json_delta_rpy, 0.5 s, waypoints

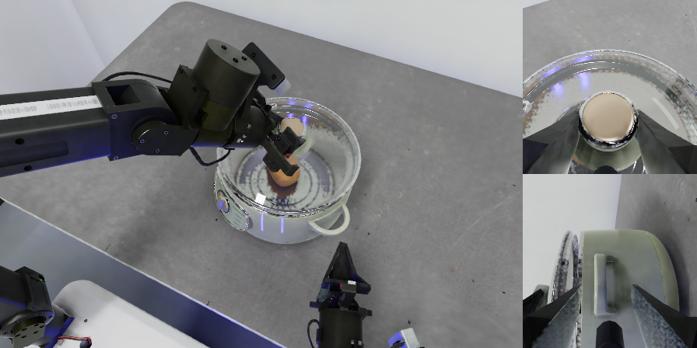R 276 -83 114, 95 28 -10, -8 -7 -99, 40. L 392 56 207, 66 -43 -62, -54 -84 0, 45. Camera 86 -41 606, 47 22 -85, 43 -90 0

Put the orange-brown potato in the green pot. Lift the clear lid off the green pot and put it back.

{"right": {"position": {"x": 1.6, "y": -1.2, "z": 2.4}, "rotation": {"roll": 2.7, "pitch": -0.6, "yaw": -1.5}, "grip": 0.45}, "left": {"position": {"x": 3.1, "y": 1.4, "z": 2.7}, "rotation": {"roll": -0.1, "pitch": -0.8, "yaw": 0.6}, "grip": 0.00}}
